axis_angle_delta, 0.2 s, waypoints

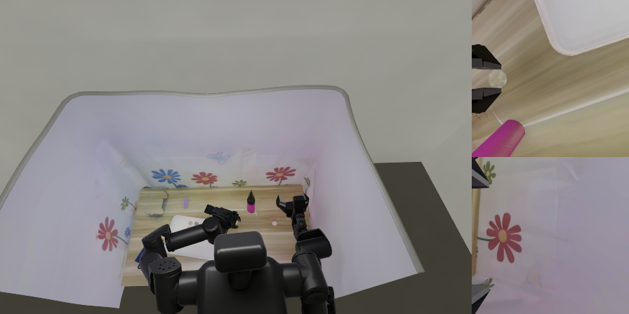R 402 -271 305, 95 -2 -30, -1 -100 4, 107. L 358 -6 72, 11 -34 -94, 85 -45 26, 25. Camera -113 5 1388, 57 -2 -82, -6 -100 -2

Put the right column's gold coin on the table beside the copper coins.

right position: 0.0 0.1 0.0; rotation: -0.15 -0.99 -0.07 0.2
left position: -0.4 -6.7 -0.1; rotation: -0.59 0.05 0.80 11.8; gripper: 1.4
